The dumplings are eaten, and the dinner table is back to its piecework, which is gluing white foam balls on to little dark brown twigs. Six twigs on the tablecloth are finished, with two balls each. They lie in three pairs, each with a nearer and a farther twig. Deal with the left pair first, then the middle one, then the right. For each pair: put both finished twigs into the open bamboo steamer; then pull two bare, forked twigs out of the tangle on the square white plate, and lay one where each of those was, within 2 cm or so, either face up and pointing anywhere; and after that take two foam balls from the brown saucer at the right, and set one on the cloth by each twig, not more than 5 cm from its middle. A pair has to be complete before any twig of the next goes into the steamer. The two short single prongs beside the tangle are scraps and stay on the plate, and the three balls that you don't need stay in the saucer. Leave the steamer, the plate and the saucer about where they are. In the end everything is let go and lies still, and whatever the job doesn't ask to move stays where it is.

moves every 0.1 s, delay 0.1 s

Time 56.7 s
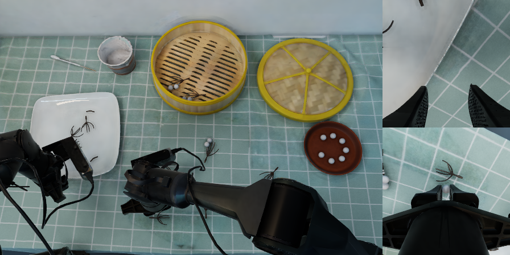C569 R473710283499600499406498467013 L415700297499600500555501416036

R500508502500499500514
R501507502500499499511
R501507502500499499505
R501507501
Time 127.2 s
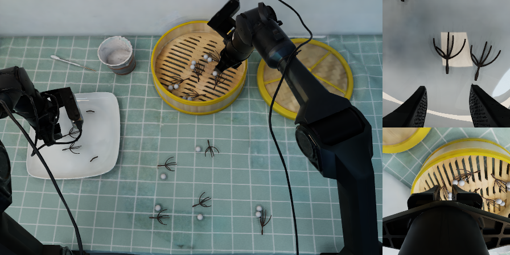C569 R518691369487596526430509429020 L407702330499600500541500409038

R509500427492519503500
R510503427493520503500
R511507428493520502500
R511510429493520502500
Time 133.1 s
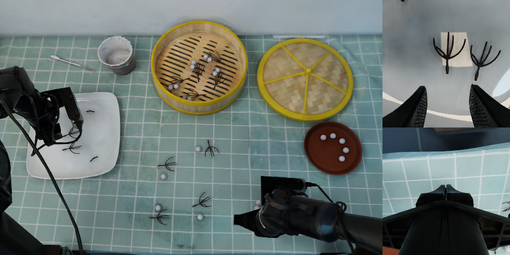C569 R533707271500600500400500509002 L407702330499600500541500409038

R497497501
R499498500
hold
hold
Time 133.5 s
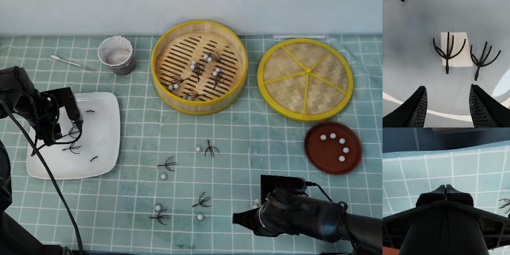C569 R532706271499600500400499510002 L407702330499600500541500409038

hold
hold
R496498508501500501500
R492495516502500501500
R486490531504500502500
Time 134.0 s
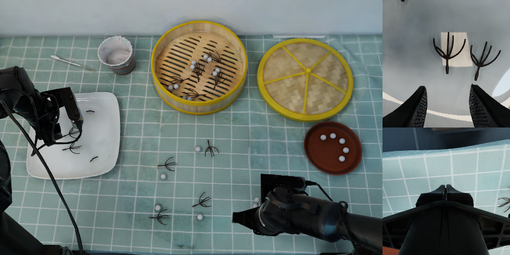C569 R532705273498600501401498510002 L407702330499600500541500409038

R482488541504500502500
R478485553506499503500
R475483561507498503500
R473482565508498503500
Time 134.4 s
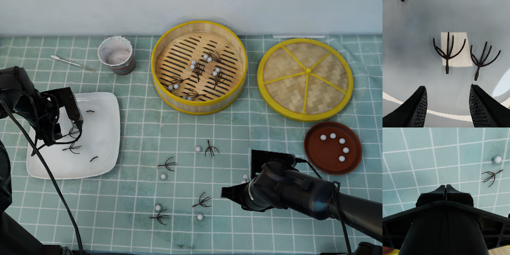C569 R524699287492599507401492512002 L407702330499600500541500409038

R472482566508498503500
R472482566507498503500
R473482567507498503500
R472484567507499503500
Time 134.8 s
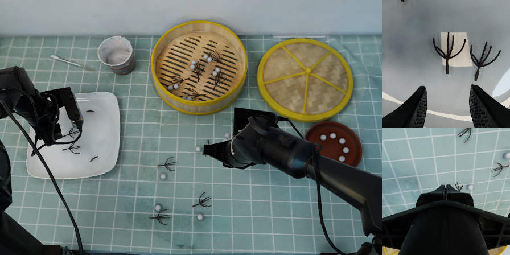C569 R514692310487598516402485510002 L407702330499600500541500409038

R471486567507499503500
R470490567507499503500
R470493567507499503500
R470497568507499504500
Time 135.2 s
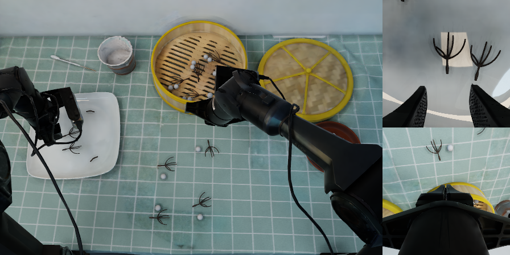C569 R503687333482596524402480507002 L407702330499600500541500409038

R470500568507500504500
R470502568507500504500
R469504568507500504500
R471515564507499504500
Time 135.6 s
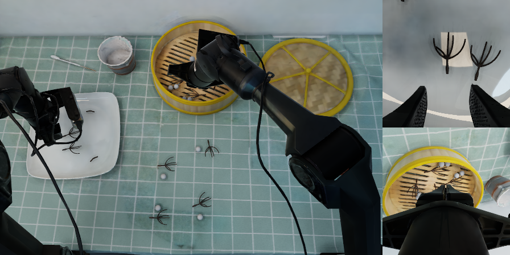C569 R493686357477592532404474505002 L407702330499600500541500409038

R473525559506499504500
R484523538504500502500
R491532521
R494540512
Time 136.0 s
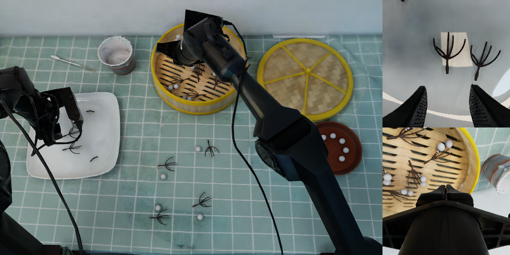C569 R485692374474589538405470503002 L407702330499600500541500409038

R496537509500500500500
R497531507499500500500
R498518505
R499507504
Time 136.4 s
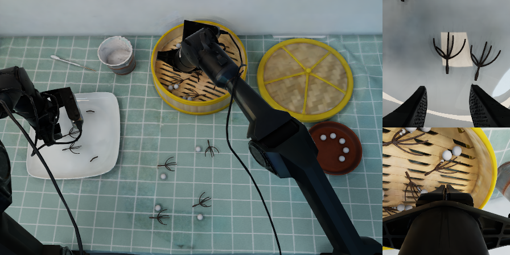C569 R484704376475590536404471504002 L407702330499600500541500409038

R499502502
R499501502
R499501502
R499501502
R499501502
R499501502
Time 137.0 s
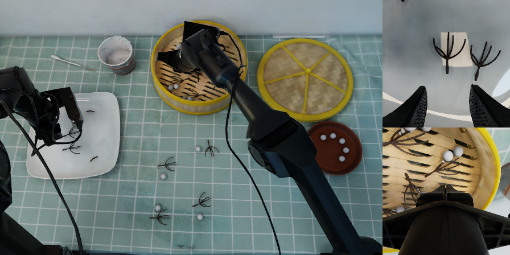C569 R484705376475590536404471504002 L407702330499600500541500409038

hold
hold
hold
hold
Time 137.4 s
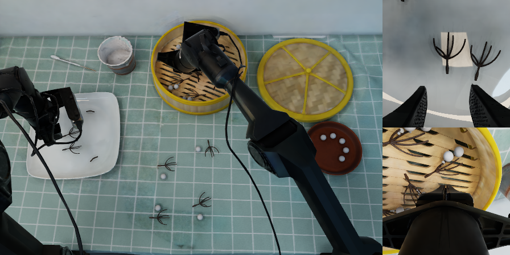C569 R484705376475590536404471504002 L407702330499600500541500409038

hold
hold
hold
hold
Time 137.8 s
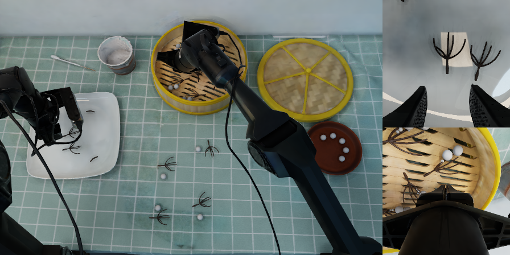C569 R484705376474590536404471504002 L407702330499600500541500409038

hold
R500499500500500500519 L501509501500500501495
R500497500500500500519 L502519501500500501495
R501490500501500500509 L502526501500500500495
R501484499502500501500 L501531500500500500495
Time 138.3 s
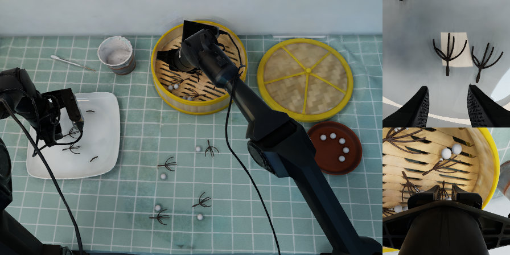C569 R483704377474589537405470504020 L407704330499600500541500409034

R508469496 L502524500500500500495
R514453495501501501500 L502518500500500500495
R535455489498502499500 L502511500500500500495
R555465481494503497500 L503509499500500500495
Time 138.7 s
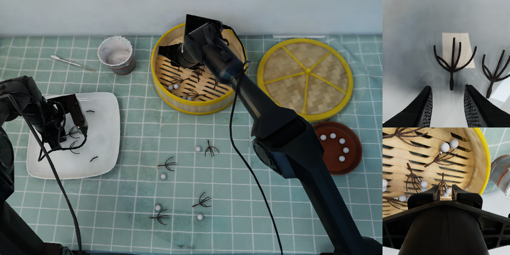C569 R486696376473589538405470504020 L407711330499600500541501409027

R570483476491503495500 L503507499500500500495
R573494476492503495500 L503506499500500500495
R573498475492503495500 L503505499500500499495
R571500474492503495500 L503504498500500499495
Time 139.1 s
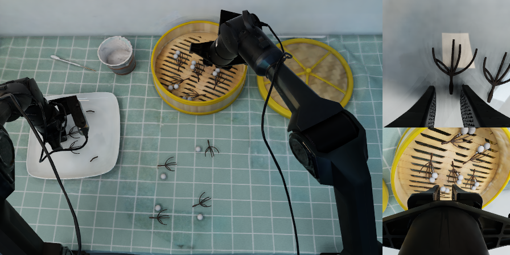C569 R509690368480593530404476510020 L407712330499600500541501409021

R571501474492503495505 L503504498499500500495
R571502474492503495505 L502504498499500500495
R571506474493503495500 L502503499499500500495
R571509473492503495500 L500501499500500500495
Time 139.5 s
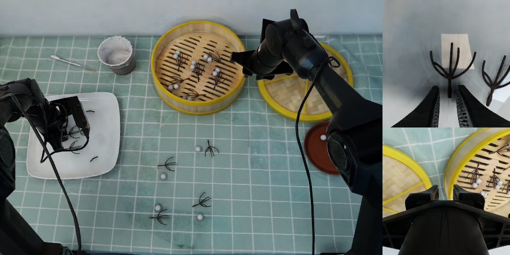C569 R533691360486597521403483516024 L407713330499600500541500409014

R570512473492502495500 L500501499500500500495
R570513473492502495500 L501501499500500500495
R570514472492502495500 L501501498499500500495
R570514472492503495500 L501501498
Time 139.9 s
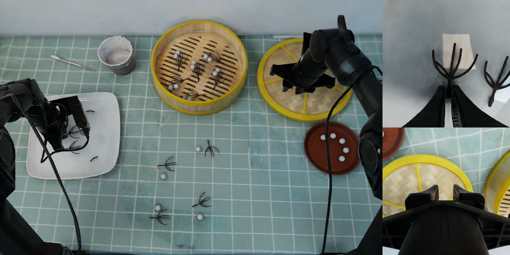C569 R557695352492599512403489521024 L407713330499600501541501409003

R566514474492503495500 L501501498
R562513476493502494500 L500501498
R550510479494501495500 L500501498
R539508482494500496500
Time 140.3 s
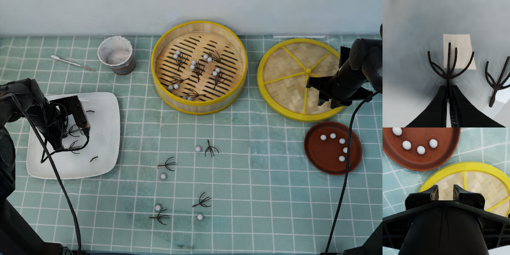C569 R579699344496600505404495527024 L407713331499600501541502409002

R522504487496499497500 L501495498
R510503490497499498500 L500489498
R503503492497499499500 L502480498
R501502493 L503470500
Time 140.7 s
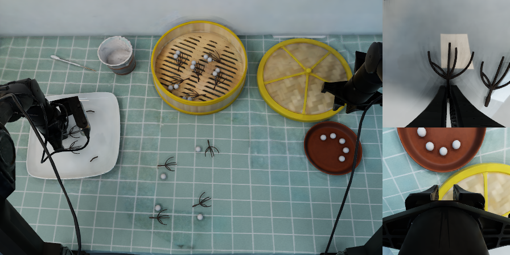C569 R586700342499600503404498527024 L408713329499600499541499409002

R501501493 L505467503
R501501493 L506469506504500501500
R501502494 L503478506504500501500
R501501496 L500484507503500501500
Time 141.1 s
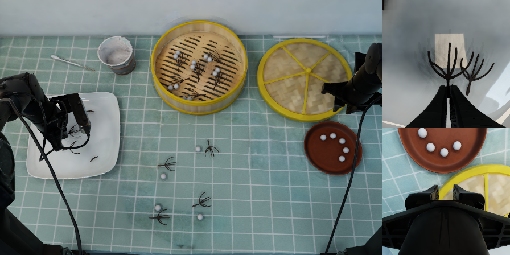C569 R586701342499600502404498526024 L411706328500600497541497409002

R500500498 L497488508503500501500
L497489508504500501500
L497490508504500502500
L497490508504500502500
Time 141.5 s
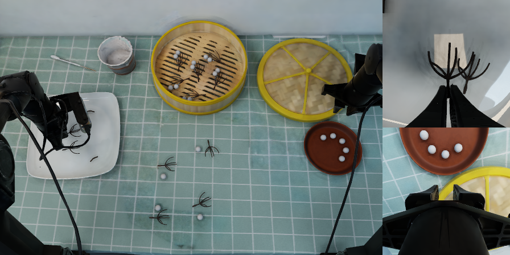C569 R586701341499600501403499526024 L411705328500600497541497409002

L497492507503500501500
L497495505
L498498502
hold
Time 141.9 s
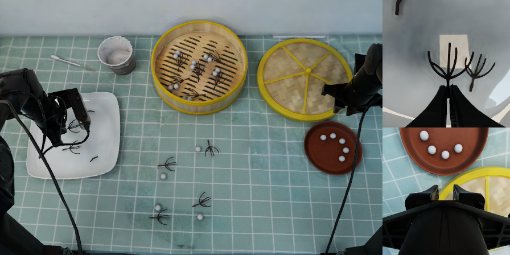C569 R586701341499600501403499526024 L411703330499600500541500409002

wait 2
L508500497
L517500496500501500500
L532500491
L544502487500501500500
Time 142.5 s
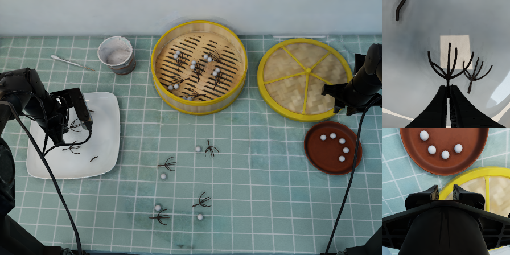C569 R586701341499600501403499526024 L414702329499600501540501408002

L557502485500501500500
L564502484501501500500
L569501484501501499500
L570501483501501499500
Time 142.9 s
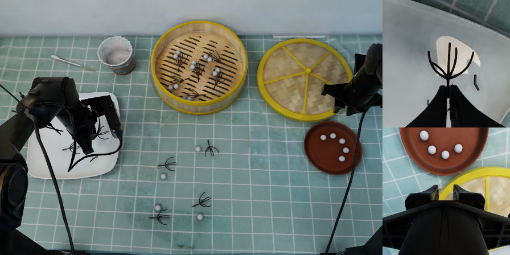C569 R586701341499600501403499526024 L433701324499600500537500407002

L570502482
L570502482501500499500
L570502483501500499500
L571500485501501498500
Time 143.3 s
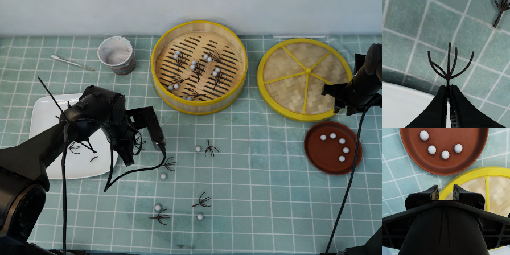C569 R586701341499600501403499526024 L457701318499600500534501406002

L572501485
L571503484500501499500
L571503483
L570503482499501500500
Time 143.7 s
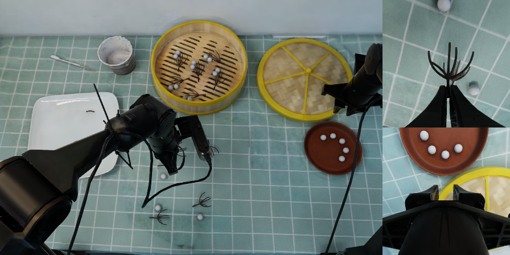C569 R586701341499600501403499526024 L481700313502600503531502405002

L569503482
L569504482499501500500
L569504482
L569504482499501500500
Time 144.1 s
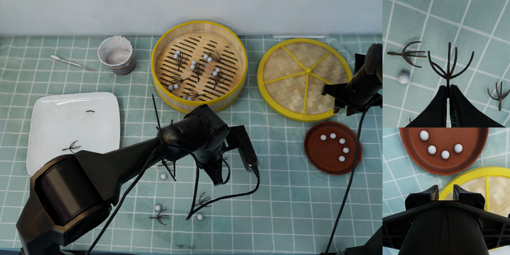C569 R586701341499600501403499526024 L506700307503600503529502404002

L568508482499501500500
L566513482499501500500
L551525485499501502500
L536534489498501503500
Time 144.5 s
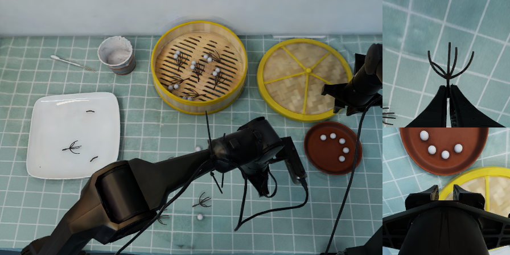C569 R586701341499600501403499526024 L529702302504600502526501403002

L517534494498500504500
L506530497498500504500
L501519499
L501510499
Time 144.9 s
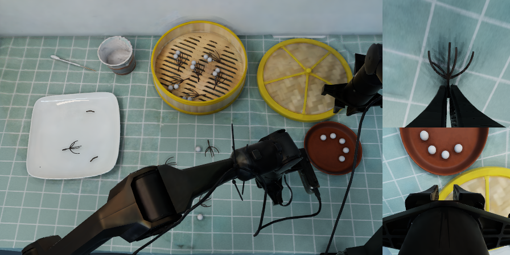C569 R586701341499600501403499526024 L535712300500600500525500403002

L502505500500499500512
L502504500500499500512
L501504499500499500508
L500504499
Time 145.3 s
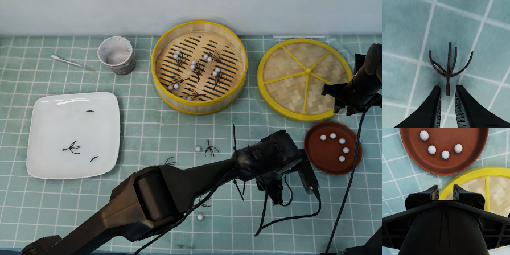C569 R586701341499600501403499526024 L536713300500600500525500403012

L501503499
L500502499
L499502499
hold
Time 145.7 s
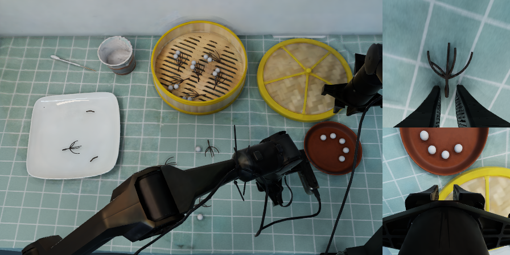C569 R586701341499600501403499526024 L536714299499600500526500403013

hold
hold
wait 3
L500490500501500498500
L500481501501500497500
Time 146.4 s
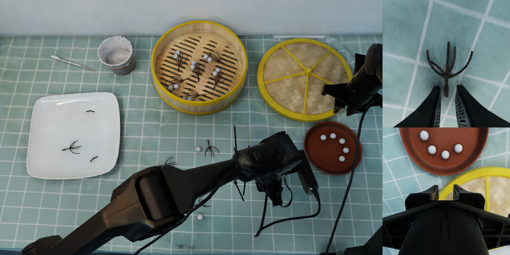C569 R586701341499600501403499526024 L535714299499600500526500403013

L486470503502500497500
L474462506502500497500
L452469510501500499508
L437480516501500499508
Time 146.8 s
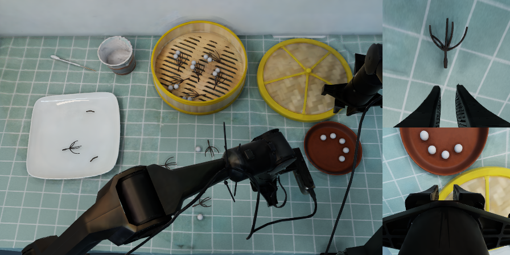C569 R586701341499600501403499526024 L529706298500600501526500403015

L427491518501501500507
L425496517
L426497516501501499506
L427497516501501499505
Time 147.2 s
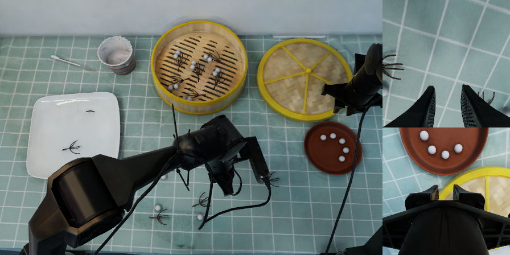C569 R586701341499600501403499526024 L504702303499600501526501404024

L427498515501501499507
L428498514501501499505
L428498514501501499506
L428498514500501499505
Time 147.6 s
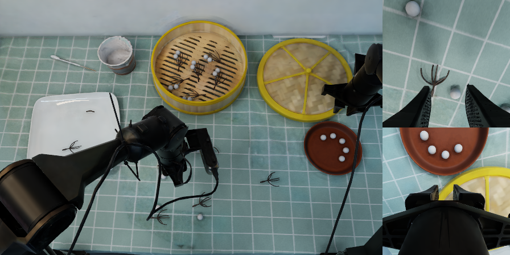C569 R586701341499600501403499526024 L478702308498600501526502404031

L427499514500501499506
L426499513
L426499512500501499500
L427499512
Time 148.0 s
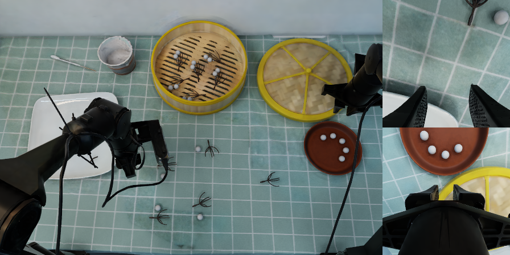C569 R586701341499600501403499526024 L453702313498600501527501404037

L427499513500501500500
L426499513
L431499512
L434500511
